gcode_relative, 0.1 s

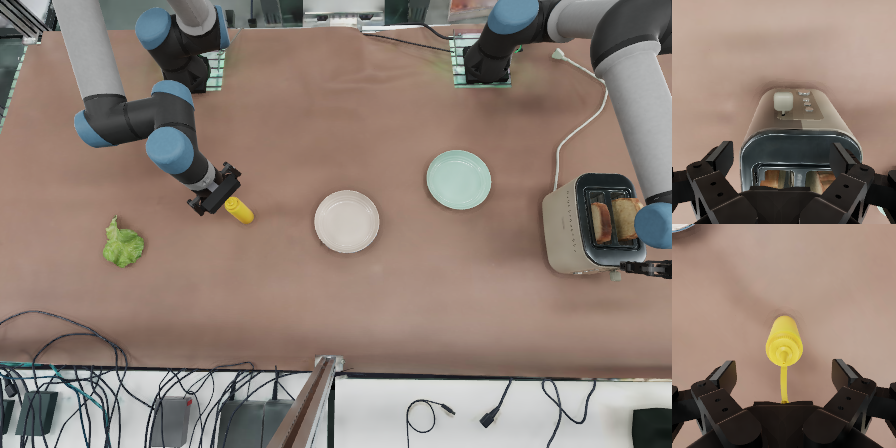R 526 -289 201, -1 0 -100, 76 -65 -1, 85. L 732 726 227, -20 2 -98, -6 -100 0, 85. Camera 824 43 1046, -25 -4 -97, 1 100 -4

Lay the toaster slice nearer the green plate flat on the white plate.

T1 G91 G1 X0.1 Y0.0 Z1.8 A0.0 B0.0 C0.0 S85.0
T2 G91 G1 X0.0 Y0.0 Z0.0 A0.0 B0.0 C0.0 S84.9
